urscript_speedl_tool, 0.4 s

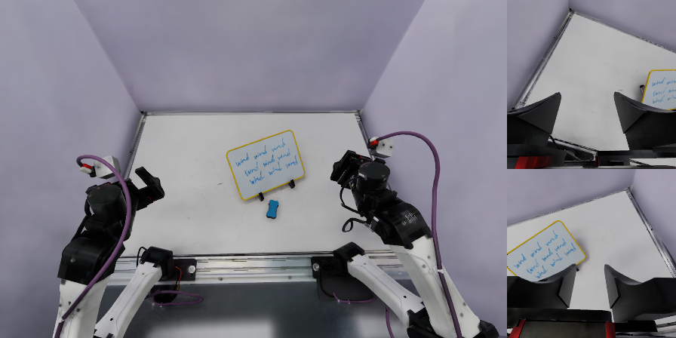R 278 562 353, 11 35 93, 97 18 -18, 51. L -320 565 289, -23 35 91, 93 -19 31, 93. Camera 853, 0 85 52, 100 -1 0

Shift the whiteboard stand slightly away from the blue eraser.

speedl(in_tool([-0.093, -0.075, 0.017, 0.19, -0.19, -0.21]), a=5) # right
rq_move(139) # right
speedl(in_tool([0.000, 0.000, 0.000, 0.00, 0.00, 0.00]), a=5) # left
rq_move(1) # left
